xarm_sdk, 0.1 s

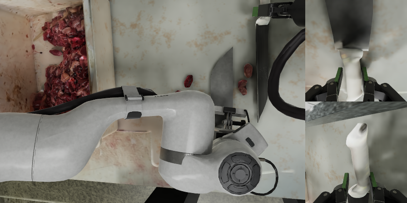R 625 -76 39, 18 64 -75, 6 -77 -64, 42. L 271 39 22, -10 16 -98, -10 -98 -16, 41. Camera 453 -14 841, -6 28 -96, -2 -96 -28
right.set_servo_cartesian([625.2, -75.5, 39.4, -139.7, -10.3, -4.2])
right.set_gripper_position(394)
left.set_servo_cartesian([270.7, 39.3, 22.3, -171.0, 6.5, -4.5])
left.set_gripper_position(387)

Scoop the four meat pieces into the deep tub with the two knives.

right.set_servo_cartesian([624.5, -76.3, 40.5, -139.5, -10.3, -4.2])
right.set_gripper_position(23)
left.set_servo_cartesian([271.4, 39.2, 22.9, -171.0, 6.3, -4.9])
left.set_gripper_position(8)
